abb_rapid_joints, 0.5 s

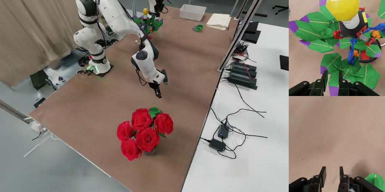R joints -12 24 4 -123 25 163 -66, 643 -611 95, 33 10 -94, 56 -82 11, 31. L joints -25 -25 -34 -145 -40 148 94, 273 69 318, 15 -48 -86, -82 43 -38, 24. Camera 859 -1159 866, -32 51 -80, 86 50 -3
T_ROB_R: MoveAbsJ [-11.6,23.7,3.5,-122.5,24.6,162.9,-65.7], vmax, fine, tool0;
T_ROB_R: g_MoveTo 30.8;
T_ROB_L: MoveAbsJ [-24.8,-25.5,-34.0,-145.3,-40.2,148.0,93.6], vmax, fine, tool0;
T_ROB_L: g_MoveTo 23.9;

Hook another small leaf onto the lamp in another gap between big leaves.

T_ROB_R: MoveAbsJ [-48.9,26.8,37.9,-132.1,39.2,192.9,-88.0], vmax, fine, tool0;
T_ROB_R: g_MoveTo 30.6;
